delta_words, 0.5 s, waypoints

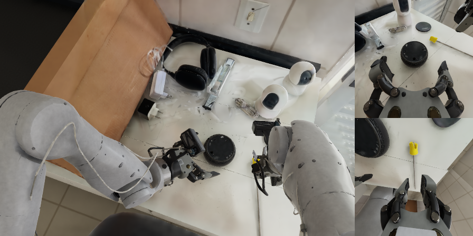R 240 814 182, -1 100 -1, 100 0 -4, 30. L 87 840 252, 82 37 44, 47 0 -88, 120. Camera 904, 0 92 40, 100 0 0

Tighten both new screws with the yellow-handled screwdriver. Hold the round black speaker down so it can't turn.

done
